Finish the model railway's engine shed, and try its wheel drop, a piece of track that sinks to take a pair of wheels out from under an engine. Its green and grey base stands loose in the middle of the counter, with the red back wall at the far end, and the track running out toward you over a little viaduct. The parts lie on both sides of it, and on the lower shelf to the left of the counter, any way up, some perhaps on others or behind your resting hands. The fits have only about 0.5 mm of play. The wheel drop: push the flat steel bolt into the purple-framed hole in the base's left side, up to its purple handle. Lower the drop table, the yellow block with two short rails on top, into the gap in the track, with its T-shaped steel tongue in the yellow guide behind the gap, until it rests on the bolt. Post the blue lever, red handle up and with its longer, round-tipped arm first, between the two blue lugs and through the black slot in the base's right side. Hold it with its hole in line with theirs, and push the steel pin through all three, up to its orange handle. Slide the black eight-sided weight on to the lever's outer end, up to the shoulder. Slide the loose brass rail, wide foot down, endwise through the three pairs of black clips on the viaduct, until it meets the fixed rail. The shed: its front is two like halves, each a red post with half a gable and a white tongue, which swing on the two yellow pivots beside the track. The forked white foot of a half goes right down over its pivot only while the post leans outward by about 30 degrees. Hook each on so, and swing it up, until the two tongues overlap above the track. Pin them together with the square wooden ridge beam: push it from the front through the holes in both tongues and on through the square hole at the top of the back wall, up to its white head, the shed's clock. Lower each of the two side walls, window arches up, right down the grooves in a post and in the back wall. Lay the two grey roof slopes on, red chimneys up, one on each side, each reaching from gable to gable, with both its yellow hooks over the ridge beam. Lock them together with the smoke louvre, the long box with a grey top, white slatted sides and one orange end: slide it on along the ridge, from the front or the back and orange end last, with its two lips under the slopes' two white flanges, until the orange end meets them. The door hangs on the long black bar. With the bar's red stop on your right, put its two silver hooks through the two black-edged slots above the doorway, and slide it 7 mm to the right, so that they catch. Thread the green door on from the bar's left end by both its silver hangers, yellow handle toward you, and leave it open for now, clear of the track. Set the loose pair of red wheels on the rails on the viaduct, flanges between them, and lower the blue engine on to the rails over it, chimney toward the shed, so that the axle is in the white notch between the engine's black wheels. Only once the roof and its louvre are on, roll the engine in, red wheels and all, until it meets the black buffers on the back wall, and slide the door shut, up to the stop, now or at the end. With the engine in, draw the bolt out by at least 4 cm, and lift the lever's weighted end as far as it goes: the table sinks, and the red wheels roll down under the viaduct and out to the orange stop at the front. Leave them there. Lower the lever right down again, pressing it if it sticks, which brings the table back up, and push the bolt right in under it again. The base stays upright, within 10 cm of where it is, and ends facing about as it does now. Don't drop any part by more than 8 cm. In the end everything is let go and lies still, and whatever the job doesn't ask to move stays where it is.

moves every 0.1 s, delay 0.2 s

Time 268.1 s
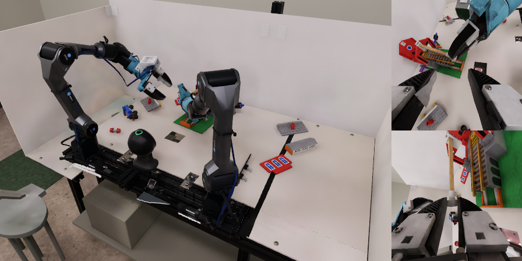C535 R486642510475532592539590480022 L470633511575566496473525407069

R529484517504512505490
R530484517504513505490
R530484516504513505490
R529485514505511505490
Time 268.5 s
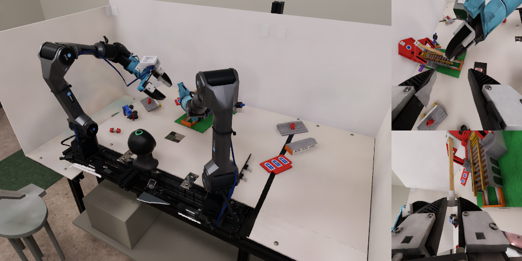C535 R487641513478532592538590478022 L470633511575566496473525407069

R528486512505510505490
R528486511505510505490
R528486511505510505490
R527486510505509504490
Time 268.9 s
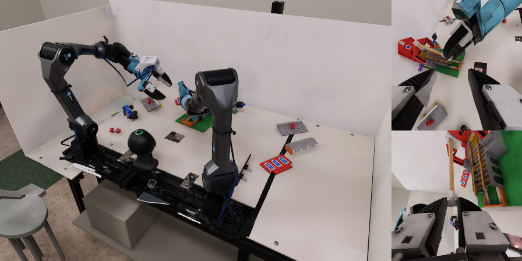C535 R487641514480532593537590477022 L470633511575566496473525407069

R528486510505509504490
R528486511505510505490
R528486510504510505490
R527486510505509504490
R527486510505509504490
R527486510504509505490
R527486510504509505490
R528486510505510505490
R500500500500500500490
hold
R503499501
R504498501
R505498501
R505497500501502501490
R505497500501503502490
R506496500501503502490
R506496499501503501490
R506496499501503502490
R506496499501503502490
R507495498501503502490
R507495498502503502490
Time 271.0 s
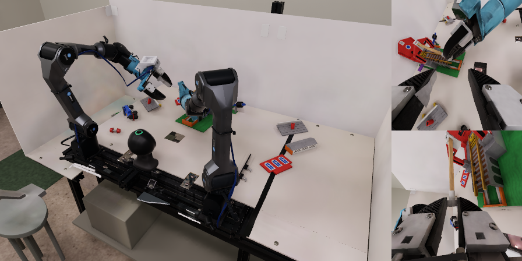C535 R487641514481532593536590477022 L470633511575566496473525407069

R507495498502503502490
R507494498502503502490
R508494497502503502490
R508494497502504502490
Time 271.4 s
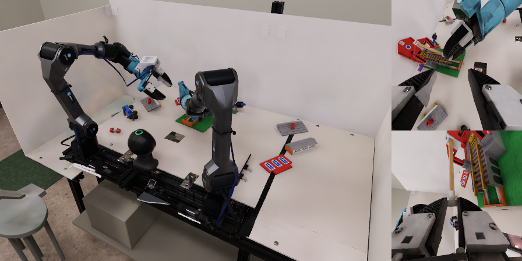C535 R487641514481532593536590477022 L470633511575566496473525407069

R508494498502504502490
R508494498502504502490
R508494497501503502490
R508494497502503502490
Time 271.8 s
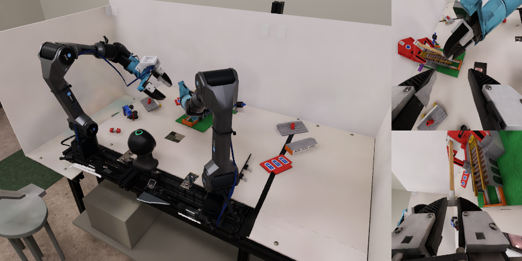C535 R488641513482531593535591477022 L470633511575566496473525407069

R508494497502503502490
R508494497502504502490
R508494497501504503490
R508494498501504502490
